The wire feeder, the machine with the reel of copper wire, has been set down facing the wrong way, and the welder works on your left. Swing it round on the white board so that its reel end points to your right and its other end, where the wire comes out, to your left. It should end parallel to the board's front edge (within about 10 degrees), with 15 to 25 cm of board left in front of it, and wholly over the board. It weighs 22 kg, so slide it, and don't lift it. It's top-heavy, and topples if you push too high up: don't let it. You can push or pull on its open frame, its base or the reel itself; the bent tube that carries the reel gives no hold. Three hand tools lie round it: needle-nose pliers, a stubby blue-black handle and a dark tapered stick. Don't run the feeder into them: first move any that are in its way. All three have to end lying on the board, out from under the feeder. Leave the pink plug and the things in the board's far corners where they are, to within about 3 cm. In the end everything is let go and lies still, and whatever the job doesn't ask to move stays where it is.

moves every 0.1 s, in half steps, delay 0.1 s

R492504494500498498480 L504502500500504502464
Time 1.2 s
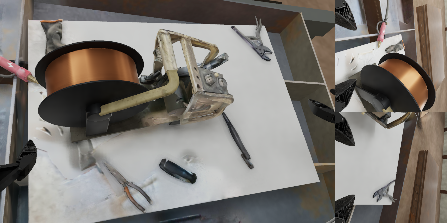C563 R653657347464557573590500544093e636648233 L457660301513558580599501483093e479649184

R483508491498496498480 L510506497498508504464
R461518478496492496484 L522514495496518506469
R444524469494488492493 L532520494496528508485
R426534456489484491500e506504454 L540528490495536512500
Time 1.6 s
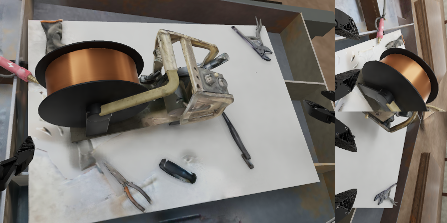C563 R647659343463561570587498548073e636648230 L461661301520560578596505471057e475647181

R413540448487482489500e509502449 L545534488493540516500e438464467
R409544445487480487500 L549536485491542517500e433462475
R407542447489480489500 L545536486491542518500
R409542447489480489500 L547534488493544518500
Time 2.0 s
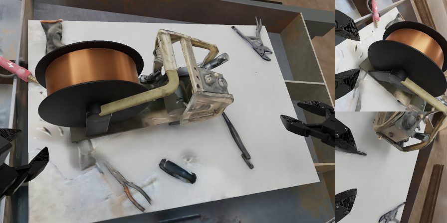C563 R629667333460569560580495559073e636649221 L471667299535566566582514444057e464641177

R409542445489480489500 L549536485493544516500
R407542445487480489500e517492473 L547536486491544517500
R407540445487480489500e521490483 L547536486491544517500
R407540445489478489500 L548532489493544516500
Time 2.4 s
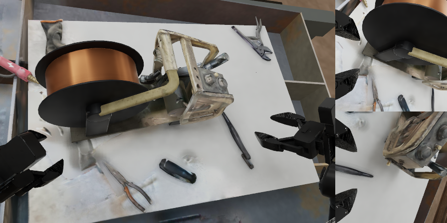C563 R611676322459577548572495569073e637649216 L482674296545574550557519420057e452635180

R407542443489478489500 L548532489495544516500
R407542443487478489500 L548530489495544518500
R405540445487478489500 L547532488493544518500
R405538447489478489500 L550530489493544516500
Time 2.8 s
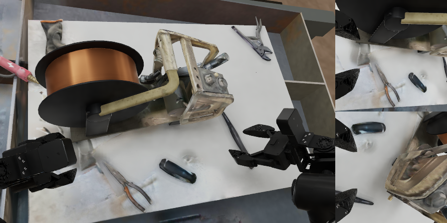C563 R593685311460584536561495579073e639648217 L492680294548582532527520406057e442630190

R405538445489478489500 L548532489493544516500
R407538443489478489500e469512528 L548530489495544516500
R409540445489478489500e457514526 L548530489495544516500
R415538450490482493500 L548530489493544516500
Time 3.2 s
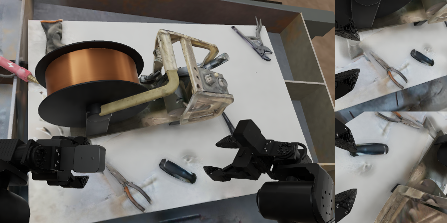C563 R575692300463590524549497587073e636649222 L502686291545588513494517402057e438628204

R430530460492484492500 L548530491493544516500
R455520474494490494500 L550530493495544516500
R469512484496494496500e472508501 L552530493495544516500
R488506493e475508489 L552528491495544516500
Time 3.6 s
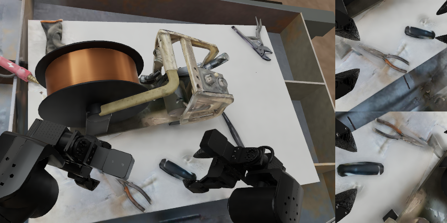C563 R565696295466592518542498591073e630651226 L511693289535594495461510408057e441631218

R494506494 L552528491495544516500
L544524494495538512500
L538520496495532510500e523496561
L522514499498520508500e509486548
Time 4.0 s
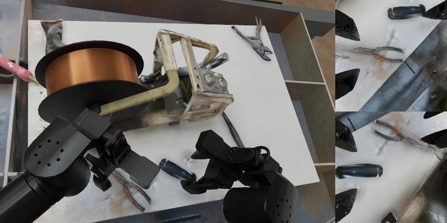C563 R564697294466592517542499591073e628652225 L520698287523596483437501422057e448634230

Re489504487 L514508499500514506500
Re489504487 L506506500498506502500
hold
hold
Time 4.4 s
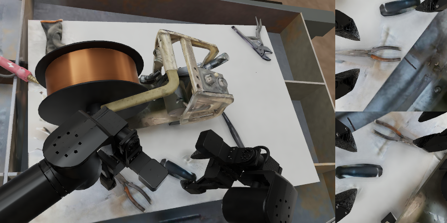C563 R564697294466592517542499591073e626652224 L522699287520596482433500426057e449633235

hold
hold
R496528502 L502528500
R492556506 L504556502
R494558500 L504560498
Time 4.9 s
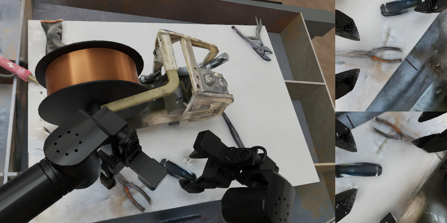C563 R563703296466592517541498591073e625652222 L522704288520596482433500426057e450633235

R498546500 L502548496
R498534502 L502534498e500498508
R498528500 L502530496e498496508
R498514500500500500460 L498516500500502502460
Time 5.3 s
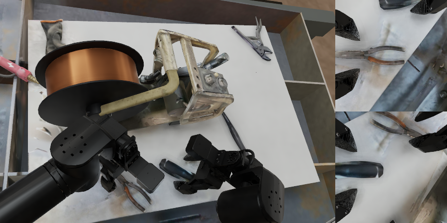C563 R563710296466592517542499591073e622653218 L523712287520596482433500426057e452634236

R500504498500500500460e508498504 L498506500500500502460
R500500502500500500460e508498506 L500500502502500500460
R500498502500498500474 L500500500502500500478
R498498500500498500484 L498500500500500500490
